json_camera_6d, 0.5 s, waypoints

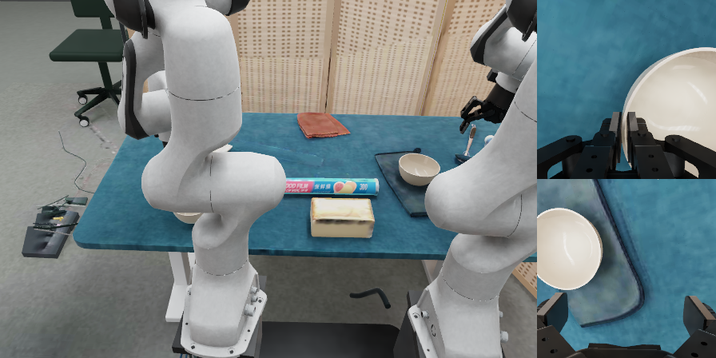R 572 -116 1136, -20 72 66, 93 35 -9, 85. L -230 24 1171, 9 88 47, 39 40 -83, 5. Camera 821, 0 -78 -62
{"right": {"position": [0.572, -0.116, 1.136], "rotation": [0.296, -0.600, 0.744, 0.934, 0.346, -0.093], "gripper": 0.085}, "left": {"position": [-0.230, 0.024, 1.171], "rotation": [0.916, -0.254, 0.310, 0.391, 0.402, -0.828], "gripper": 0.005}}

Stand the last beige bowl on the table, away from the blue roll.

{"right": {"position": [0.570, -0.115, 1.136], "rotation": [0.294, -0.598, 0.746, 0.934, 0.345, -0.091], "gripper": 0.085}, "left": {"position": [-0.229, 0.032, 1.176], "rotation": [0.917, -0.249, 0.311, 0.389, 0.395, -0.832], "gripper": 0.000}}
